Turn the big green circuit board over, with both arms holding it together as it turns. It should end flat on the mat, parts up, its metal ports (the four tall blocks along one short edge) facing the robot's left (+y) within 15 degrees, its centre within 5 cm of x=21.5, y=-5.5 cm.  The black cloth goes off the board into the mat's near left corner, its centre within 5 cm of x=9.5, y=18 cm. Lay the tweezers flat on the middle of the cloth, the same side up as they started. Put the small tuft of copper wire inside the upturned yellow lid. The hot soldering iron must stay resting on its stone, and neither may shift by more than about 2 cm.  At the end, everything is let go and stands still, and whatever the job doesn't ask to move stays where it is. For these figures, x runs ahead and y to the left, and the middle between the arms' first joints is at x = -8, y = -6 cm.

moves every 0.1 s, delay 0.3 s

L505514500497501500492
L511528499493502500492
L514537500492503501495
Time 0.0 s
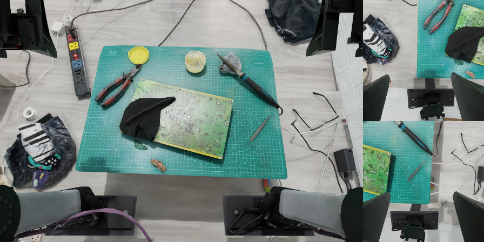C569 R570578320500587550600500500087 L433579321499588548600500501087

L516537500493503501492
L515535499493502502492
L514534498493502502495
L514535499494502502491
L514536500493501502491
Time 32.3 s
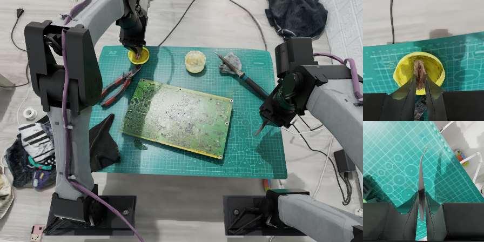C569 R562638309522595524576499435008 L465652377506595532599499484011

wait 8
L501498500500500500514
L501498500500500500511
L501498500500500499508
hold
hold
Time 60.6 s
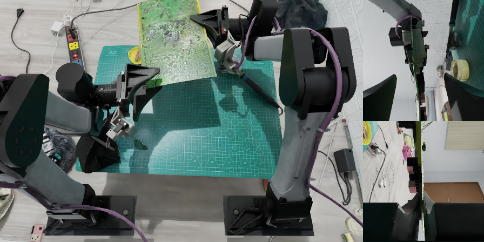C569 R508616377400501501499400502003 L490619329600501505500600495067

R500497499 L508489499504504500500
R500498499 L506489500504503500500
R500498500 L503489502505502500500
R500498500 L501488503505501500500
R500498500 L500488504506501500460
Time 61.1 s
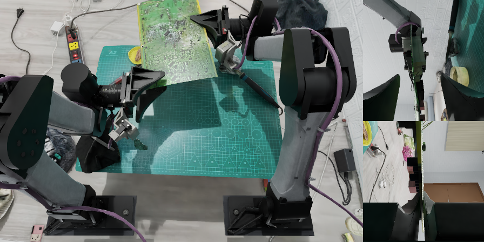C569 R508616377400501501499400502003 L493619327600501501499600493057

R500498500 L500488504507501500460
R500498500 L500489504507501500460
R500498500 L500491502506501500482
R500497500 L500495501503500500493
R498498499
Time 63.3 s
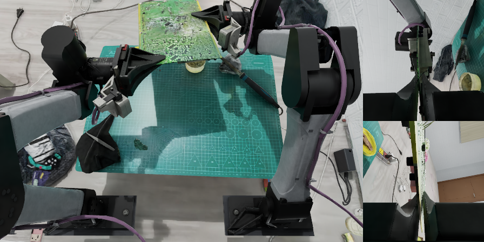C569 R508613378400501501499405532003 L493598332600501500499595469004

R500494495483500501497 L500470507482499500497
R500495492480500501497 L500467508479499500497
R500498488474500500497 L500463510474499500497
R500500484471500500497 L500463510472499500497
R500504479470500500497 L500467510470500500497
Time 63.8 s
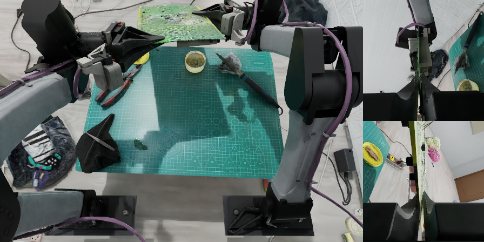C569 R509610377400501501500414551003 L493585335600501500499586449004

R501507477469500500497 L500471511469500500497
R501511475468501500497 L500477513468500500497
R501513474467501500497 L500481515467500500497
R501513473467500500497 L500484515467500500497
R501511472468500500497 L500486516468500500497
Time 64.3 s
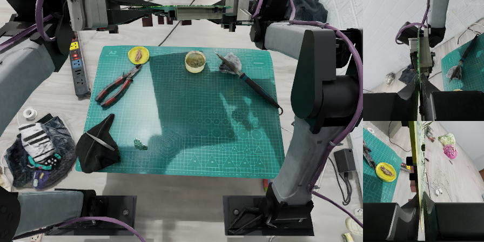C569 R509606371400501501500434575003 L494568339600500500500566425004

R501511470468500500497 L500489515468500500497
R500511468468500500497 L500492515468500500497
R501511467468500500497 L500496515468500500497
R500511466468500500497 L500499515468500500498
R500511466468500500497 L501503515468501500498
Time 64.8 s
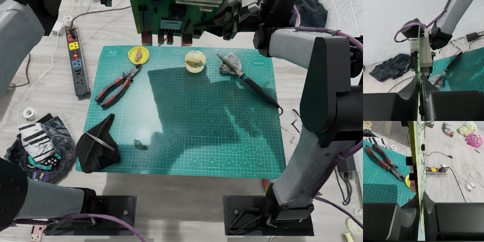C569 R509605361400501501501465593003 L494559344600500500500535406003

R500511465468500500497 L501506515468501500498
R500511465468500500497 L501511515468501500498
R500511464468500501497 L501513515468501500498
R500511464468500501497 L501517514468501500498
R500510464467500501497 L501520514468501500498
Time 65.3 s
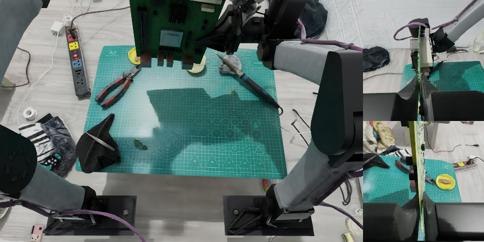C569 R510606348400501501501499600003 L494556348600500500500501400003

R500510463466499500497 L501524513467501500498
R500510464466499500497 L501527513467501500498
R500510465468499500497 L501530511468501500498
R500510467469500500497 L502533510469502500498
R500511468469500500497 L502537509469502499498
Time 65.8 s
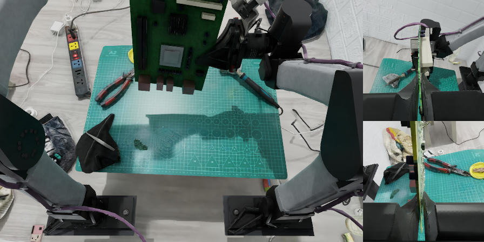C569 R510606335400501501501534594003 L494560352600500501501466406003

R500512468468500500497 L502542508468502499498
R500514469468500500497 L502547507467502499498
R500514470468500500497 L502549506467502499498
R499514471468500500497 L502551504467501500498
R499514473468500500497 L502553502467501500498
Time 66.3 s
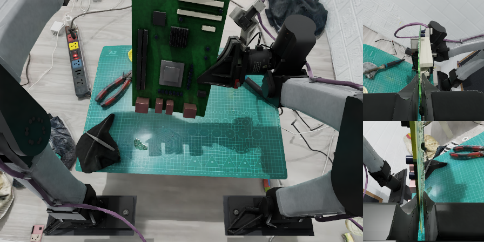C569 R510607322400501501501564577003 L495569354600500501501436423003

R499514475468500500497 L502555501468501500498
R499515477469500500497 L502556500469502499498
R499515479469501500497 L502558498469502499498
R499515480468501500497 L502559497468502499498
R499515483470501500497 L502557496469501499498
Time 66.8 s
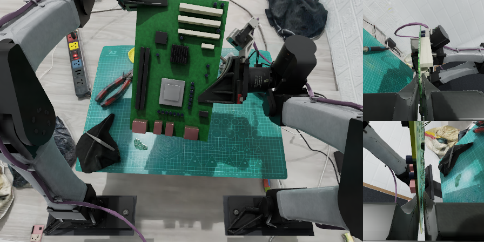C569 R511608311400501500501587550003 L495584354600500501501413450003

R498514487473501500497 L502551495473501500498
R498513490476501500497 L502544495476501500498
R498513494482501500497 L502533496483501500498
R498514496485501500497 L502529496486501500498
R498516497486501500496 L502528496488501500498
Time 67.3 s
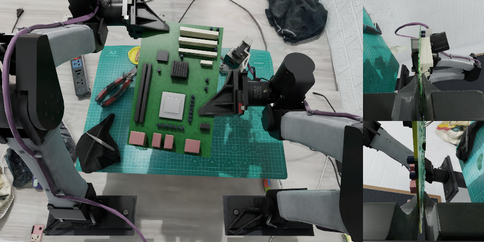C569 R511610304400500500500598521004 L495601353600500501500402481003

R498518497486501500496 L502529496489501500498
R498519498486501500496 L502529496489501500498
R498520499487501500496 L502528496490501500498
R498520499487501500496 L502526496491501500498
R498520499487501500496 L501526496492501500498
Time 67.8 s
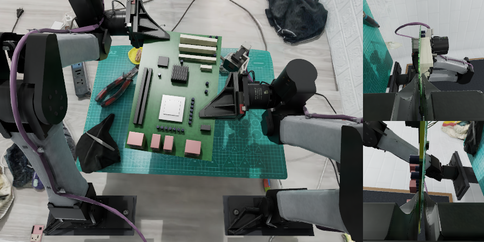C569 R511609303400500500500599512004 L495606352600500501500400492003

R498520499487501500496 L502525496492501500498
R498519499489501500496 L502522497493501500498
R498519499490501499496 L501519497495501500498
R498519499491501499496 L502517497496501500498
R498519499493501499496 L502516497497501500498
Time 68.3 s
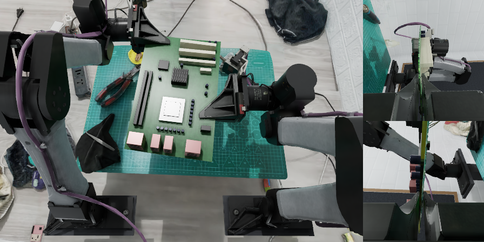C569 R511609302400500499500600506004 L495609352600500501500400499003

R498516499494501500496 L501513497
R498513499494501500496 L501510497
R498510500494501500496 L501508498497501500498
R499505500494500500496 L501504498497501500498
R499502500496500500496 L501500498
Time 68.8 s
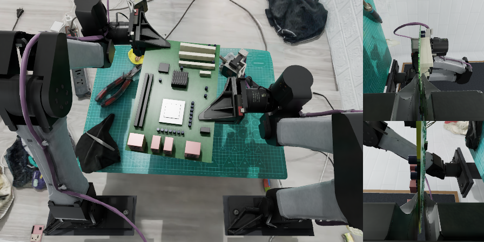C569 R511613302400500500500600504004 L495613352600500501500400500003

L501498498
L501498498
L501498499
L501498499
L501498499
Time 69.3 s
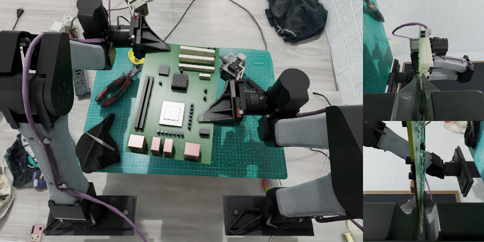C569 R511614302400500500500600500004 L495614351600500501500400501003

L501498499
L501498499
L501498499
L501498499
L501498499499501500540
L501498499499501500540
L500500500503500500530
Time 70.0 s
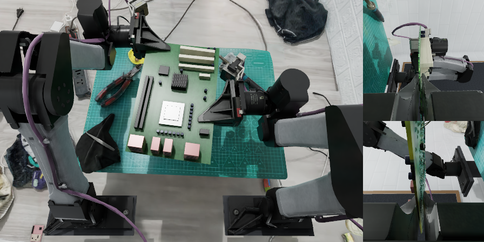C569 R511614301400500499500600500004 L495614351600500501500400501003

R502496503505501500497 L496501504507498500500
R502496503505501500497 L494501505508497500500
R502496502506501500497 L496501505508497500500
R502495502506501500497 L497501504507497500500
R502495501506500500497 L497500504506498500500
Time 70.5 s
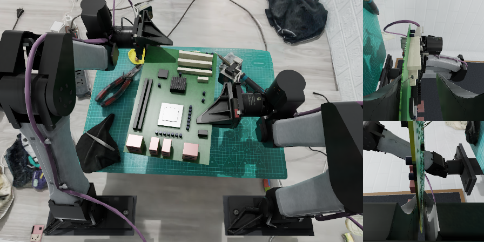C569 R510615301400500499500600493003 L497614350600500497500400509045

R501496501505500500497 L484501510504494500510
R501497501503500500497 L472502515503491500510
R501498502 L462502518501488500517
R501498502 L459502518501488500511
R501498502 L472503512500492500506
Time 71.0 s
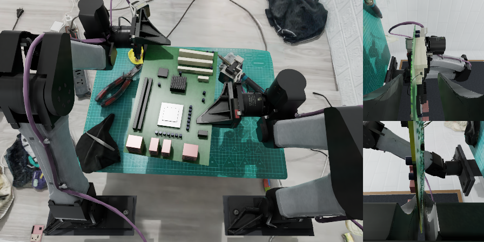C569 R510615301400500499500600498003 L492614352600500502500400503055

R495499506500505500497 L472503510499492500516
R489500510500510499497 L469503510499491500516
R485501514500515499497 L463503512500489500510
R487502511500513499497 L471503509499492500500
R486505510499514499497 L471503507499492499506
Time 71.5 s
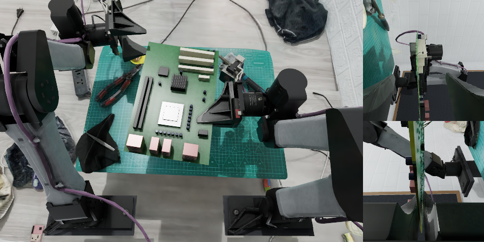C569 R510614302400500503500600498003 L478614358599500516500400502081

R485507509497515499497 L468503507499491499505
R483508509497517499497 L463503507497490499500
R487507507497514499497 L470506506493491498500
R489507508497515499497 L470508504494492498500
R489507509498516499497 L467507503495491498500
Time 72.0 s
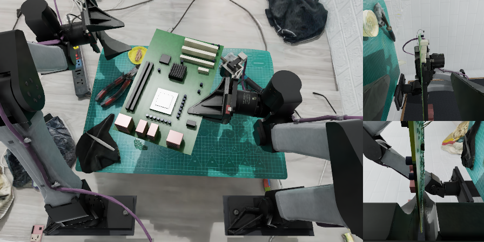C569 R504614307402502520502600499003 L462613362596499529500400497086

R487507509498518499497 L463507503495490498500
R490506507498514499497 L469507502495492498500
R492505507498515499497 L470507501495492498500
R493504507499517499497 L468507500495491498500
R491504506499518500497 L463507499497490498500
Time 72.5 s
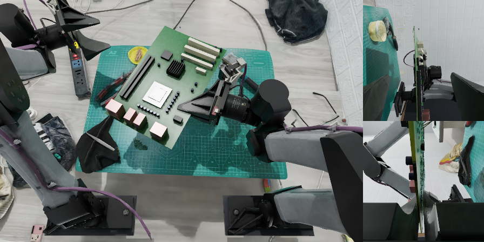C569 R499616311407505536504600497003 L447613363591500542500400498086

R494503506500514500497 L469505499499492499500
R495504507499518500497 L484505500498495499500
R494503507500523500497 L497507501495499497500
R494505505499527500497 L503507501495500497500
R497505507499530501497 L503507501496500498500
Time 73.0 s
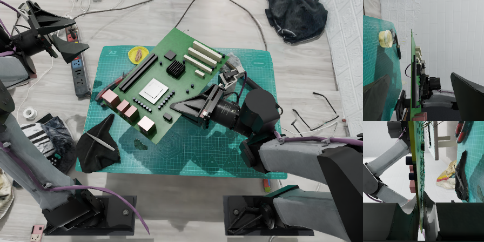C569 R496619313415509552507600494003 L433613363585500553501400498086

R503505508500533501497 L503507501496500498500
R509505509500535501497 L503506501497500498500
R513506507500536502497 L503505501
R517507506499537502497 L503505501
R519510505499536502497 L503506501497500498500
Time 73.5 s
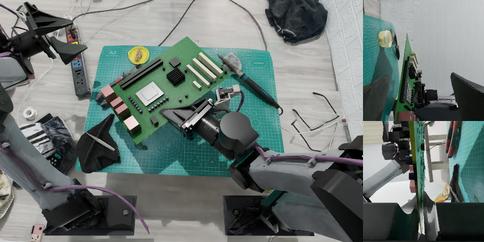C569 R490624310432514572511599491003 L433613363585500553499400501086

R521511505498534501497 L502506501497500498500
R521509506499530502497 L501504501
R518500508501523504497
R513497508501521505497
R509496505501520505497
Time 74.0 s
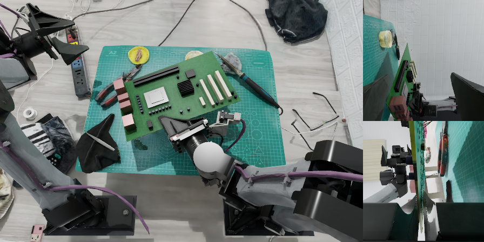C569 R491629308459517590512598487003 L434615363585500553498400502086

R505498501501520504497
R507500500501520504497
R509498502502516505497
R511495504503513506497
R510495505503511504497
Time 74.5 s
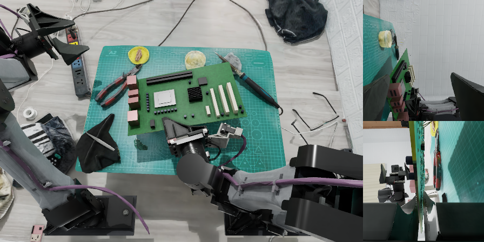C569 R492631307476519595511598484003 L434614363585500553498400502086

R507496503503508503497
R505496503502507502497
R505498502502506502497
R505498502502505502497
R505499501501504501497
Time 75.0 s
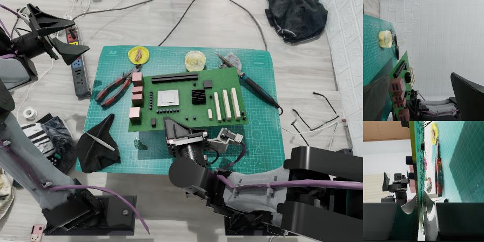C569 R493630308482517597507599484003 L434615363585500553498400502086

R504500501501503500497
R502500500
hold
hold
hold
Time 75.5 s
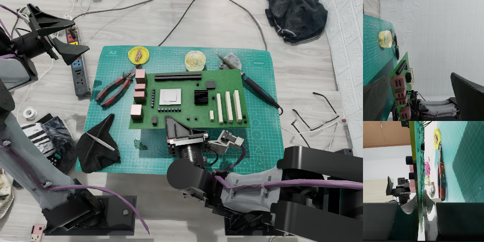C569 R495630308486515598504599486003 L434615363585500553498400502086

hold
R501512502496500499497
R502524503493500500497
R503532504491501500497
R502532504491500502497
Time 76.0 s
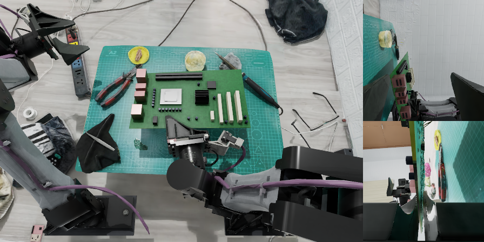C569 R495630308487515598504599486003 L434615363585500553498400502086

R502522505494501503497
R502517505496501503497
R502513504498501503497
R503510504
R505507503
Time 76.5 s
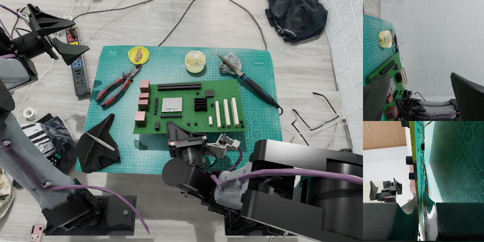C569 R495641308486524596506597477003 L434615363585500553498400502086

R505503503
R506501504500502500517
R506501504500502500517
R506503503499502498513
R506505501498501498500
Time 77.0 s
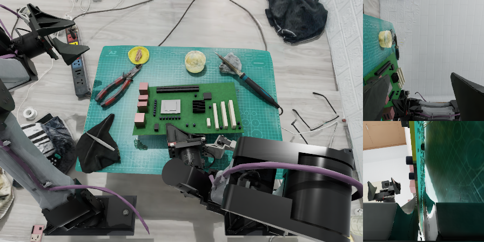C569 R494643308485524596503597476007 L434615363585500553498400502086

R505504501
R504501500
R502505500496499496505
R500508500492497492505
R496507501490496492508
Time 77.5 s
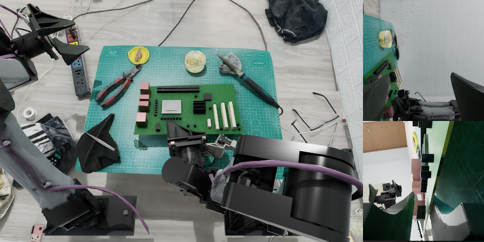C569 R495643309487525596504597476020 L434615363585500553498400502086

R490504501489494494505
R489502500491494497500
R488503500491494497506
R488505500490493495506
R489504499492494496500
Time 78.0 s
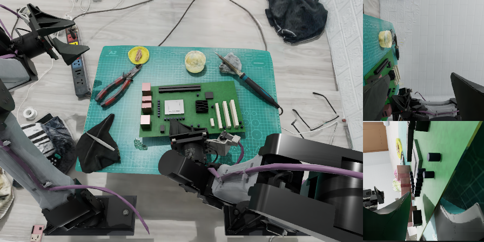C569 R498647310492537592518592465030 L434615363585500553498400502086

R489500499495495499500
R490500497497495500500
R491500497498495500500
R492500497498495500500
R492500497498495500500
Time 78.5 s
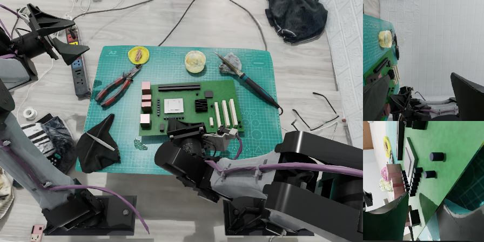C569 R497649311492545589524588458036 L434615363585500553498400502086

R492500497498496500500
R493500497499497500500
R496500498
hold
hold
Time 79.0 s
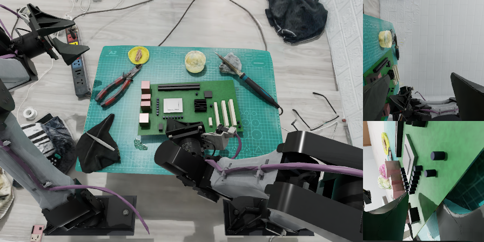C569 R495649311489546588525587457036 L434615363585500553498400502086

hold
R499500492500498495500
R499499485501496491500
R498499478501494488500
R500499477502493486500
R501499478503494486500
R502499479504494486500
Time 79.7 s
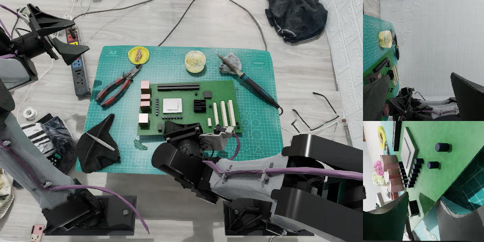C569 R494649307488548587533584458036 L434615363585500553498400502086

R502489480503495486500
R504479480502495485500
R501456485502496490500
R498441489501497494500
R498457495
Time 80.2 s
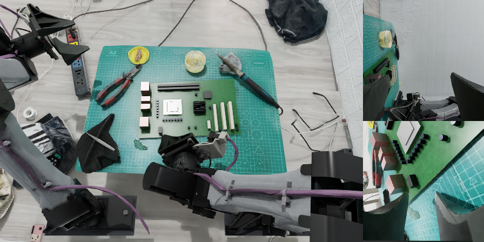C569 R494646297489551585556574463036 L434615363585500553498400502086

R497480499
R503504499
R506510498500501496500
R506510498500501496500
R506509498500501496500
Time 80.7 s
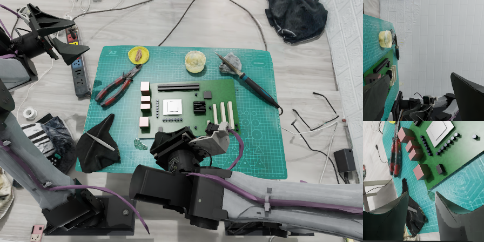C569 R492629295487551585559573465036 L434615363585500553498400502086

R505508499501501497500
R504507500
R504506500
R504505500
R504505500
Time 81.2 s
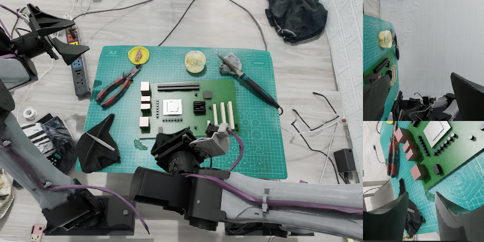C569 R492630294488551585560572465036 L434615363585500553498400502086

R503504500
R502503500
hold
hold
hold
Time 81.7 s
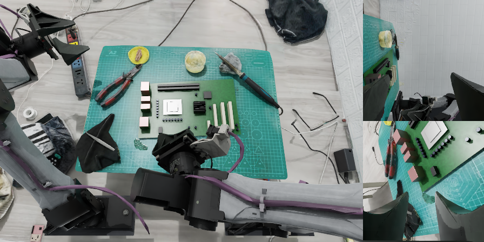C569 R493631294490550586561571465036 L434615363585500553498400502086

hold
hold
hold
hold
hold
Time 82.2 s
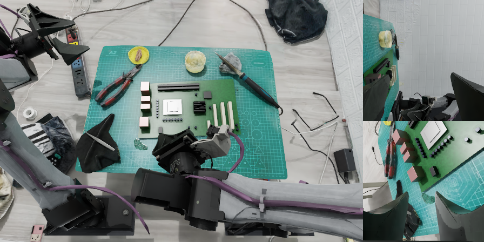C569 R493631294489550586561572465036 L434615363585500553498400502086

hold
hold
hold
hold
hold
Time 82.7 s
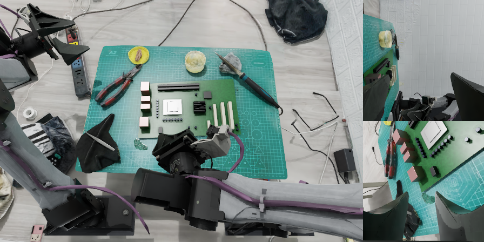C569 R493631294489550586561571465036 L434615363585500553498400502086

hold
hold
hold
hold
hold
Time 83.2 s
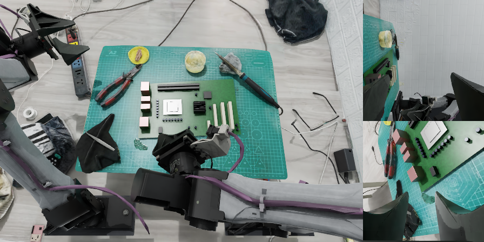C569 R493631294489550586561571466036 L434615363585500553498400502086

done
